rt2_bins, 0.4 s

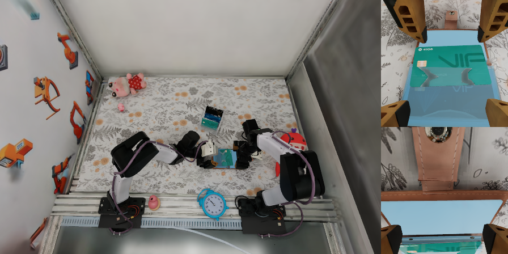R 226 -215 23, -2 30 -95, -100 1 2, 74. L 230 -114 26, 3 -87 -49, -100 -3 0, 66. Camera -118 -12 946, 48 2 -87, 2 -100 -1

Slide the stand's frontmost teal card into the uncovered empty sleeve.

0 128 127 128 129 128 128 112 128 128 128 128 128 128 74
